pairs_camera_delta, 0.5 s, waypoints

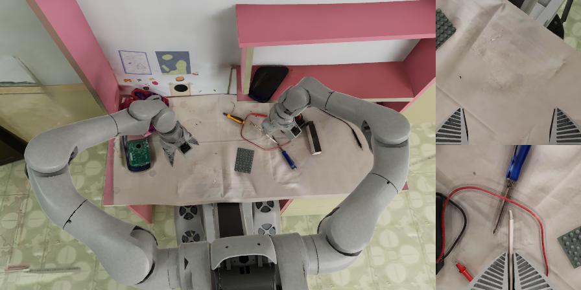R 201 -55 1343, -13 25 96, -70 67 -27, 5. L -132 34 1242, 12 39 91, -76 63 -17, 119. Camera 1258, -2 -40 -92

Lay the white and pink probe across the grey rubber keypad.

R: position x=-61 y=+69 z=-36 rotation rx=-0.6 ry=-13.3 rz=-29.1 grip=-5 | L: position x=+0 y=+0 z=+0
